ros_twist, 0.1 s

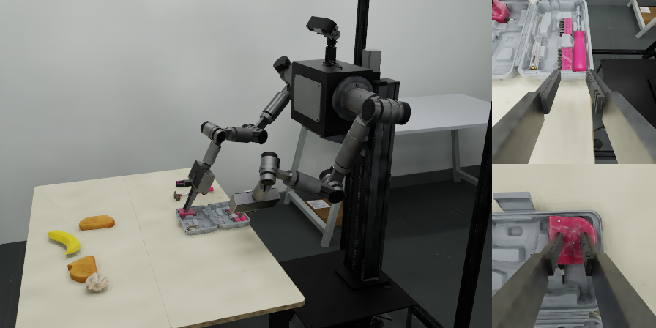R 545 -86 39, 45 -1 -89, -3 -100 -1, 20. L 370 99 63, -1 -71 -71, -100 1 1, 28. Camera 939 1679 872, -32 -88 -34, -94 34 0

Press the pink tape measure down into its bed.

right_twist: {linear: {x: -0.005, y: 0.000, z: -0.008}, angular: {x: 0.00, y: 0.00, z: 0.00}}
right_gripper: {position: 0.020}
left_twist: {linear: {x: 0.000, y: 0.000, z: 0.000}, angular: {x: 0.00, y: 0.00, z: 0.00}}
left_gripper: {position: 0.028}
